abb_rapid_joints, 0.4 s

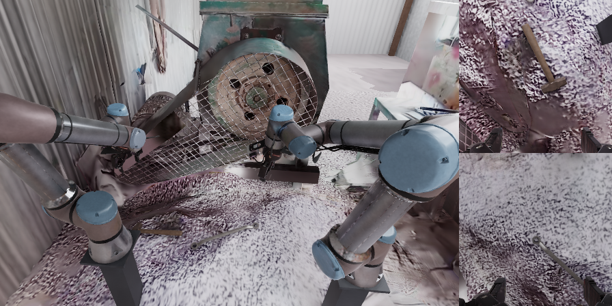R joints 122 -103 128 -126 -92 -34, 284 -124 688, 18 9 -98, -90 41 -13, 87. L joints 74 -105 139 -127 -85 -76, 361 511 615, 8 8 -99, -88 48 -3, 88. Camera -596 -49 1368, 83 8 -55, 9 -100 1
T_ROB_R: MoveAbsJ [122.1,-102.6,127.6,-126.1,-91.7,-33.6], vmax, fine, tool0;
T_ROB_R: g_MoveTo 87.3;
T_ROB_L: MoveAbsJ [74.2,-105.0,138.6,-126.7,-85.2,-76.2], vmax, fine, tool0;
T_ROB_L: g_MoveTo 87.5;

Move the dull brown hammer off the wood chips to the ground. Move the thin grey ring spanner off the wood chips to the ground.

T_ROB_R: MoveAbsJ [139.4,-76.5,115.4,-132.1,-93.2,-40.8], vmax, fine, tool0;
T_ROB_L: MoveAbsJ [78.7,-81.9,143.8,-149.1,-91.1,-91.4], vmax, fine, tool0;
